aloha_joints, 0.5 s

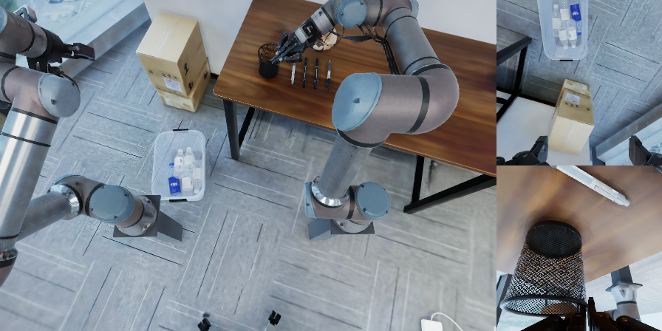R joints 85 -75 90 -74 -44 -129, 500 -121 109, -30 75 -58, -93 -36 1, 5. L joints 72 -126 111 -103 -81 -16, 378 472 267, 49 0 -87, -1 100 -1, 87. Camera -201 -16 909, 35 0 -94, -1 -100 0
[1.262, -2.194, 1.934, -1.790, -1.420, -0.274, 1.00, 1.488, -1.317, 1.579, -1.283, -0.762, -2.251, 0.06]

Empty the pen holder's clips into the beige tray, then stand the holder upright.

[1.262, -2.194, 1.934, -1.790, -1.420, -0.274, 1.00, 1.487, -1.311, 1.595, -1.301, -0.753, -2.257, 0.32]
